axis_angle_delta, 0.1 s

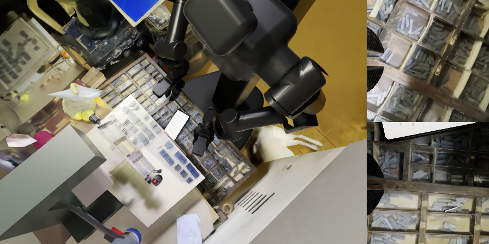R 135 -147 -204, 26 2 -97, 7 -100 0, 17. L 192 129 -184, 26 12 -96, 45 -89 0, 18. Camera 385 219 1176, -15 -16 -98, -74 67 1

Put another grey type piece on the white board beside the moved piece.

right position: 0.0 0.0 0.0; rotation: -0.99 -0.10 -0.05 0.1; gripper: 1.7
left position: -0.3 0.3 -0.8; rotation: 0.55 0.56 -0.62 0.4; gripper: 1.9
